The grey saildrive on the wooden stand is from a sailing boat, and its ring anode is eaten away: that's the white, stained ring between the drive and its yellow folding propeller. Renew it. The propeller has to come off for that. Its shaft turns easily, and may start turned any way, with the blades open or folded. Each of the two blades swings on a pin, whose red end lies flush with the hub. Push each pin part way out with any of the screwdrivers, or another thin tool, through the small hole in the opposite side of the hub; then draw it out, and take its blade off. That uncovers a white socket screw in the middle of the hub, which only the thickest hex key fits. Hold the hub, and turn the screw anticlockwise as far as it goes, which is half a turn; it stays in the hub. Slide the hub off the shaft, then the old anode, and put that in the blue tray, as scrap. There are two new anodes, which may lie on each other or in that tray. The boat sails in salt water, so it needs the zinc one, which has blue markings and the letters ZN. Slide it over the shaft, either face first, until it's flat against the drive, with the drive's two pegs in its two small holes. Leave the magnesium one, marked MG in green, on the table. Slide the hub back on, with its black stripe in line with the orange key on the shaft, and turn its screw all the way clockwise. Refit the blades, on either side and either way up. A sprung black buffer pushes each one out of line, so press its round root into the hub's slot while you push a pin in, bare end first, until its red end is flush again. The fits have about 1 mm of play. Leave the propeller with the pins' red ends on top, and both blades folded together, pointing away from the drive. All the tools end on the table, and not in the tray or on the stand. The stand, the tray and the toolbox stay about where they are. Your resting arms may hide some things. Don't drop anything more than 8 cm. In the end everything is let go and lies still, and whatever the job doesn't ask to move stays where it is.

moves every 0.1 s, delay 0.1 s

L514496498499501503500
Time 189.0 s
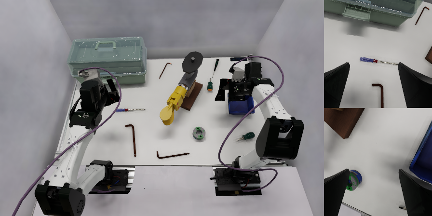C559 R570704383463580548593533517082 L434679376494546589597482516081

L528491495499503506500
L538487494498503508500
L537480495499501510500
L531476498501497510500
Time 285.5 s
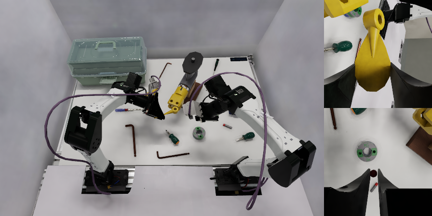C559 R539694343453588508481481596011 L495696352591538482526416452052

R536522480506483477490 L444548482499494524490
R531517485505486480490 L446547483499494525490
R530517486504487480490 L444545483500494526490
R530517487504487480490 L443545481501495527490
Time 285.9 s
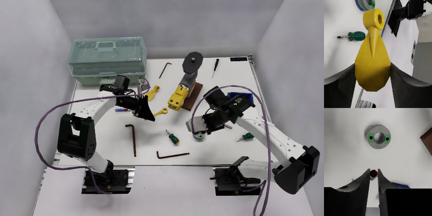C559 R547701337468594507464481591011 L484699352588547492535425444052

R528517487504488481490 L445545480499495526490
R529517487504487481490 L443545479499495526490
R529517488505487480490 L441545478499495526490
R527516490504488481490 L445544477497495525490
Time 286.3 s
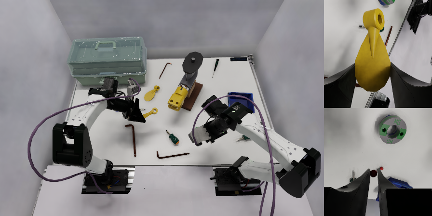C559 R553708332481598507450484585011 L471703354582557506547439436052

R526518492504488481490 L443543476497495525490
R526518494505488480490 L442543475497495525490
R524517495505488482490 L445543474495495523490
R521519498506488483490 L444542473496495523490
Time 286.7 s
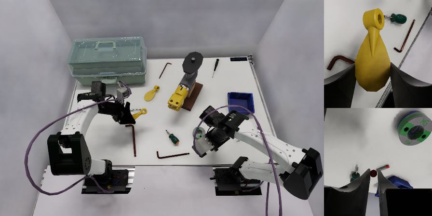C559 R559716328496600506438492578011 L457706355573565521558456432052

R518521502507489484490 L444542472496496523490
R515520504506490485490 L448541472494496521490
R512521506506492487490 L447541472495496521490
R509522508505494490490 L447542470494496520490
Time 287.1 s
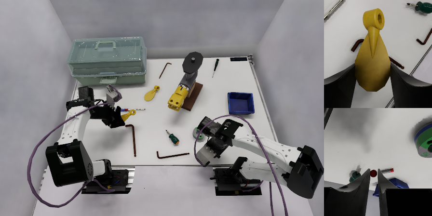C559 R563723326506599510431497572011 L444709355563570533566473430052

R507522507504495491490 L451541470494496519490
R505519507503496493490 L450540472495496519490
R503516508504497495490 L450539473496496518490
R503513507503498496490 L453539473495496517490
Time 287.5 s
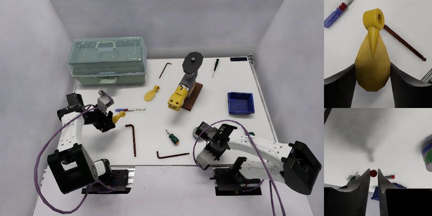C559 R564731327509599511429499570011 L432712355553572544572488431052

R504512506503498496490 L454544472495496516490
R503511506502498495490 L457548473495497515490
R504507505502498495490 L469545472492497511490
R504502504502498495490 L478548474489498508490
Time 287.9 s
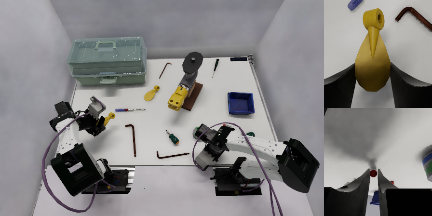C559 R564735328510599513429498570011 L417718354540572556576508435052

R505500502501498496490 L487552475488498506490
R505500501500498496490 L492557473485497503490
R504500501500498496490 L496558472483496501490
R504500501500498496524 L498552473483496500490
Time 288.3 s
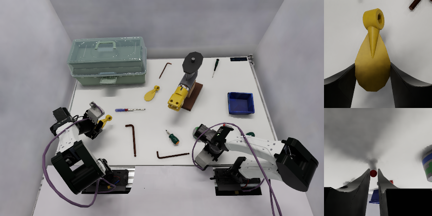C559 R564735328510598514428497570011 L414724355537572559574515434052

R504500500500499496524 L499548473483496500490
R504500500500499497521 L500542472482496500490
R504499500 L501537471482496499490
R502484500 L502534469481496499490
